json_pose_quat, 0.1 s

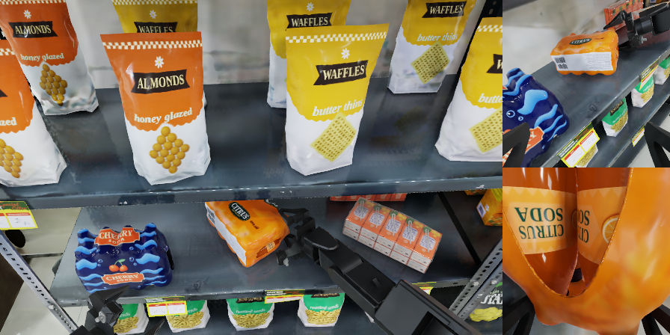R 622 -71 59, 78 58 -24, 20 15 97, 87. L 338 251 173, 79 -55 -29, -61 -75 -25, 99. Camera -14 29 869, 73 -1 -68, -4 -100 -2
{"right": {"position": [0.622, -0.071, 0.059], "rotation": [0.275, 0.353, 0.705, 0.550], "gripper": 0.087}, "left": {"position": [0.338, 0.251, 0.173], "rotation": [0.102, 0.728, -0.339, 0.588], "gripper": 0.099}}

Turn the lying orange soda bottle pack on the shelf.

{"right": {"position": [0.622, -0.067, 0.060], "rotation": [0.274, 0.353, 0.705, 0.551], "gripper": 0.060}, "left": {"gripper": 0.100}}
